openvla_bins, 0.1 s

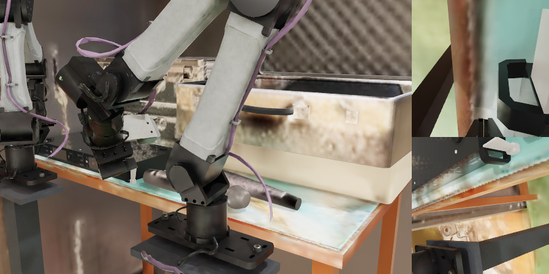R -198 30 800, -20 40 89, 42 86 -30, 90. L -493 37 1143, -3 99 13, 59 -9 80, 0. Camera 309, 0 -98 -22

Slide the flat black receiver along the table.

128 128 128 128 128 128 255 130 127 135 128 132 129 0
